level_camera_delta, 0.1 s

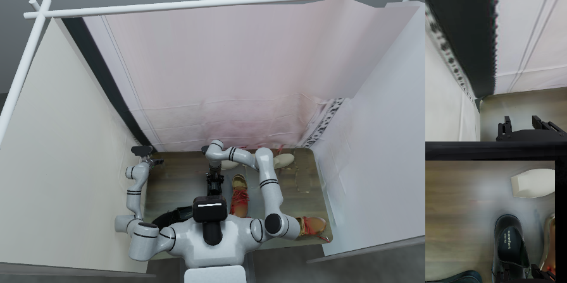R -11 1309 448, -1 99 -12, 100 1 3, 40. L -336 1308 585, 4 83 55, 100 -1 -7, 42. Camera 1459, -2 88 47, 100 2 0

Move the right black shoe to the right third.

R508506505500496499501 L500500500500500500499
